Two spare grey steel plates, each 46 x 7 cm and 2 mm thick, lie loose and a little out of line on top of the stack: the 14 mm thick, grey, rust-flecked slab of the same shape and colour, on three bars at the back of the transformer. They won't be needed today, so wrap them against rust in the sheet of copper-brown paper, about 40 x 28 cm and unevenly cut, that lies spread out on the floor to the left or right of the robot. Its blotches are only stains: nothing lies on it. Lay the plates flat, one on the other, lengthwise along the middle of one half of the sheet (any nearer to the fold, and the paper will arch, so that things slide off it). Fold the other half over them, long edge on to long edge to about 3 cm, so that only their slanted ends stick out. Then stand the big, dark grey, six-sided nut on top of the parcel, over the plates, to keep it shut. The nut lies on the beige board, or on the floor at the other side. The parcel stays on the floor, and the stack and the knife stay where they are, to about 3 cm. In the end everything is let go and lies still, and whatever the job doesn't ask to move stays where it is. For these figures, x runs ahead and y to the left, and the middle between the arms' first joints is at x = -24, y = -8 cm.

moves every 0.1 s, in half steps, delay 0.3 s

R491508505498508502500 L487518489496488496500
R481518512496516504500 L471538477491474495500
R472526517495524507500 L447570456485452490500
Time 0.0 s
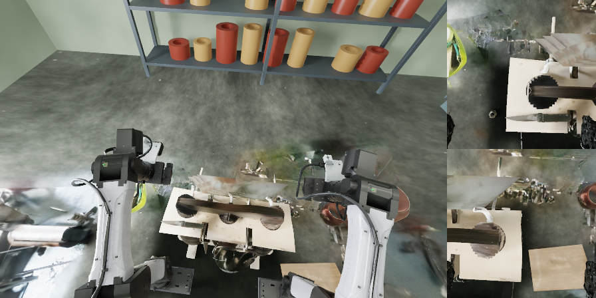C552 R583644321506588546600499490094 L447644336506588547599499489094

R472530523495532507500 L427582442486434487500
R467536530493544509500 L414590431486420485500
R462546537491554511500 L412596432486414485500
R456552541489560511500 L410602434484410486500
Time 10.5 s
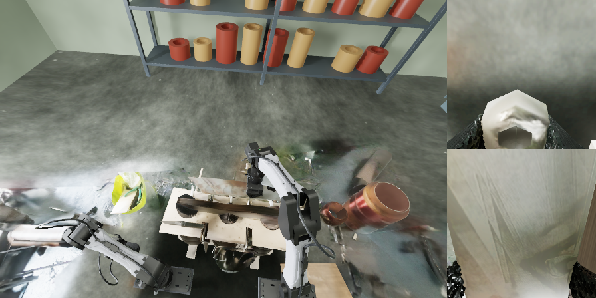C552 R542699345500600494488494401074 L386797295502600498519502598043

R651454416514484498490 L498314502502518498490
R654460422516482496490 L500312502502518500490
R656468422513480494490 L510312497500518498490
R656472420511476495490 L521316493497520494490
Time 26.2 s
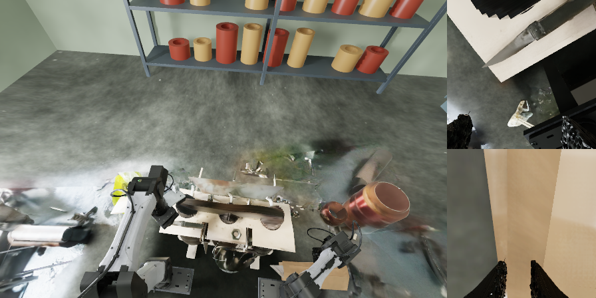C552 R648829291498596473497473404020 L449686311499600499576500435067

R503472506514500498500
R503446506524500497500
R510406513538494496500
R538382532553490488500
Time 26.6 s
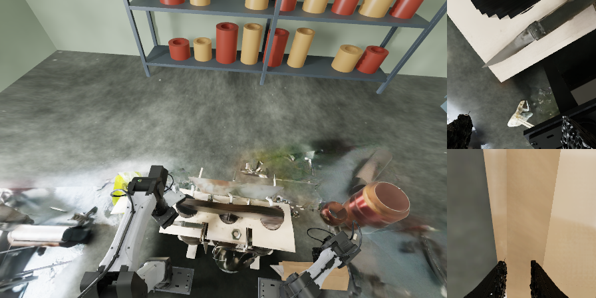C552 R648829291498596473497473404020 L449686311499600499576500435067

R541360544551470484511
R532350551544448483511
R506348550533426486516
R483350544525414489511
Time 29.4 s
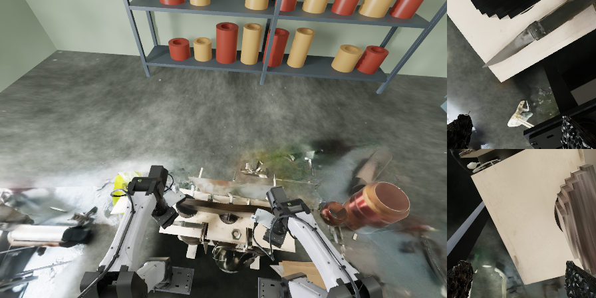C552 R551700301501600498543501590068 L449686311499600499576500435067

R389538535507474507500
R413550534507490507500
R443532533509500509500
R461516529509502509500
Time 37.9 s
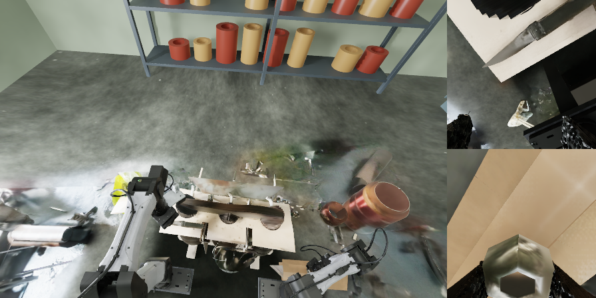C552 R637826282498600499552501415042 L449686311499600499576500435067

R518508496
R518508496
R517508494
R517508494
R515506494
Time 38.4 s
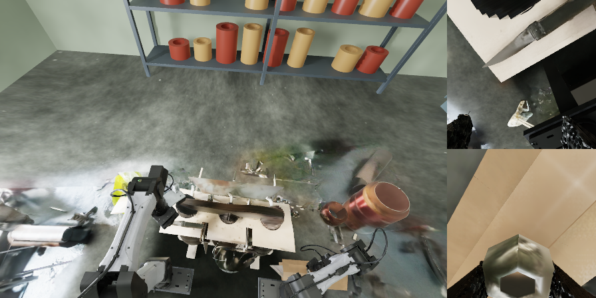C552 R637826282497600499552501415042 L449686311499600499576500435067

R515506494
R515506494499502494490
R515506494499502494490
R515506494499502494490
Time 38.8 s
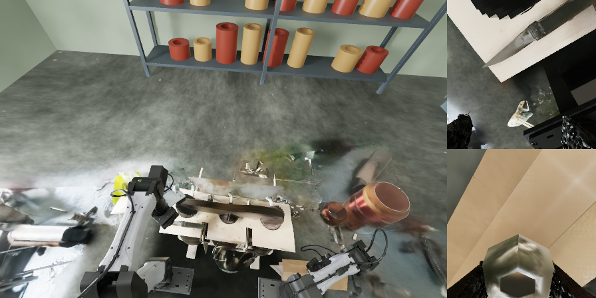C552 R637826282496600500552501415042 L449686311499600499576500435067

R515506494499502494490
R515506494499502494490
R515506494499502494490
R515506494499502494533
R515506494499502494533
R513506494499502494524
R504498496
R498498498
R496498498
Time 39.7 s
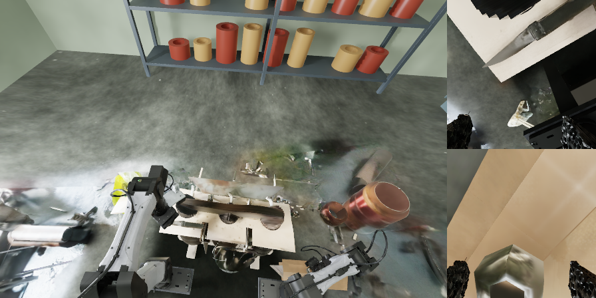C552 R639827282500600501551501414073 L449686311499600499576500435067

R496472496
R496446496
R502402500
R525364509
R548336519503498490500
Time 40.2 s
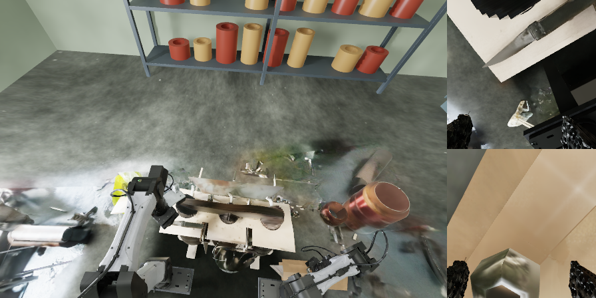C552 R638827281499600501551501414074 L449686311499600499576500435067

R555324522503498488500
R540348516501498492500
R517378506
R498428498
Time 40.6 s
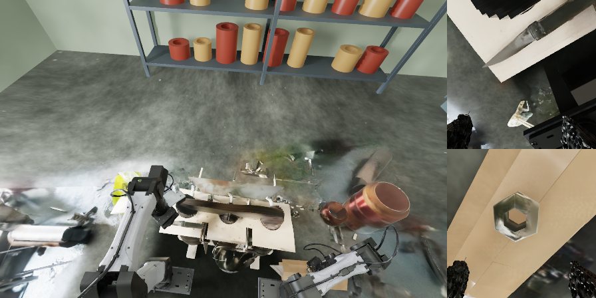C552 R636808280497600500551501414074 L449686311499600499576500435067

R483462494497498506500
R485480494497498506500
R490482497
R496480498
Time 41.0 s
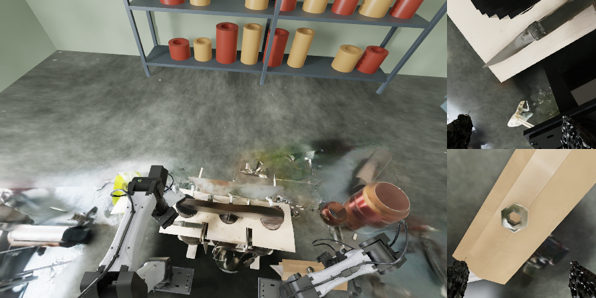C552 R641792282502600501551500414074 L449686311499600499576500435067

R498480498
R500480500
R506484501
R506492501
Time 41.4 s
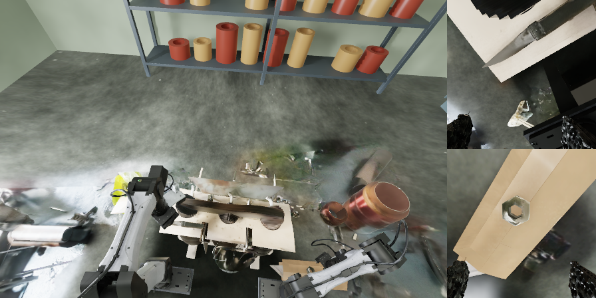C552 R639792281500600501551501414074 L449686311499600499576500435067

hold
hold
hold
hold
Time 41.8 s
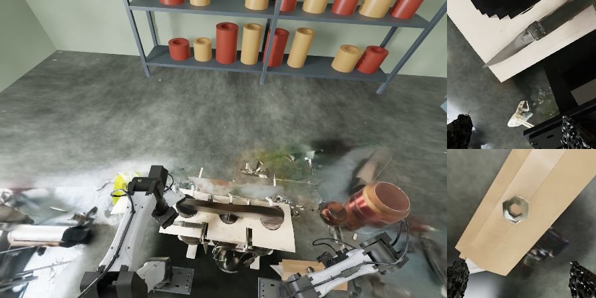C552 R640789281500600500551501414074 L449686311499600499576500435067

hold
hold
hold
hold
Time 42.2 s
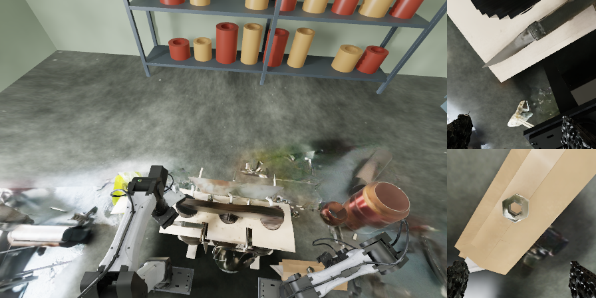C552 R640789281499600500551500414074 L449686311499600499576500435067

hold
hold
hold
hold
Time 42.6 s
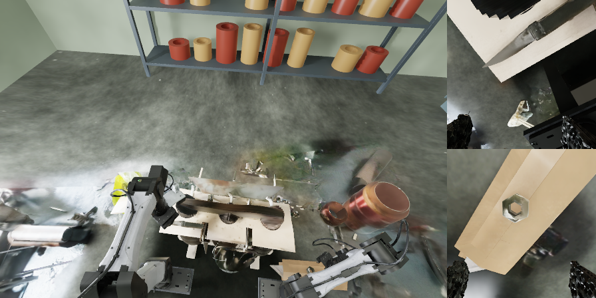C552 R640789281499600500551500414074 L449686311499600499576500435067

hold
hold
hold
hold
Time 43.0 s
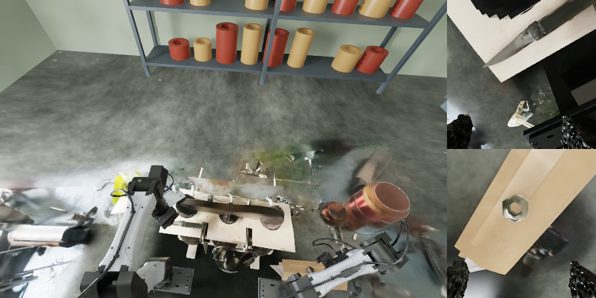C552 R640789281499600500551500414074 L449686311499600499576500435067

done
